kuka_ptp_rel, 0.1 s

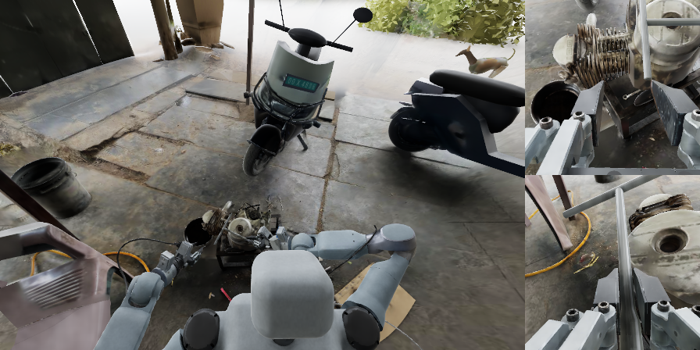R joints -149 -46 95 123 90 -3 11, 408 119 481, 34 83 -45, 90 -43 -9, 13. L joints 151 -42 -114 -139 -70 27 21, 350 328 538, 77 -33 -55, -44 -89 -8, 39. Camera -104 64 1456, 70 -2 -71, -2 -100 1

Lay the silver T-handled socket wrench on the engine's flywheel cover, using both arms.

R: PTP_REL {A1 0.13, A2 0.69, A3 -0.22, A4 -0.22, A5 -0.33, A6 -0.01, A7 -0.92}
R: GRIP(0.0)
L: GRIP(40.1)
